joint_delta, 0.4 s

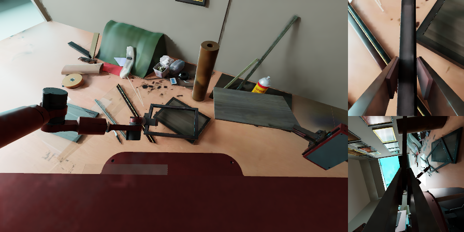R joints 128 10 -9 127 49 45 -81, 350 -450 458, 68 72 -10, -17 3 -98, 5. L joints -144 -88 19 59 153 50 -89, 613 172 71, 51 -4 -86, -9 -100 -1, 25. Torso joints 15. Base. Camera 95 0 908, 56 -1 -83, 1 -100 1

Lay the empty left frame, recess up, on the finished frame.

R500500500500500500500495 L497453531427464466502475 B500500500
